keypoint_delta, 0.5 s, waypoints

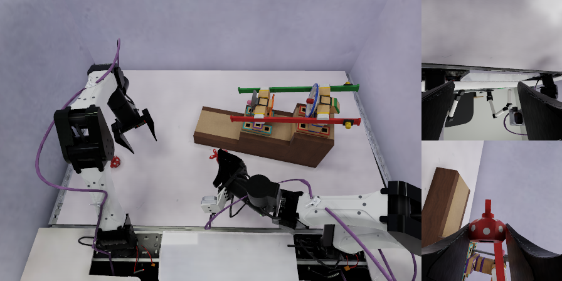R 17 660 327, -72 20 66, -18 -98 10, 42. L -242 723 418, 29 90 -31, 87 -12 48, 81. Camera 836, -2 86 51, 100 2 0

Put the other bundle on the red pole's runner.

R501500501492452505508535496 L427526509453519462439497522
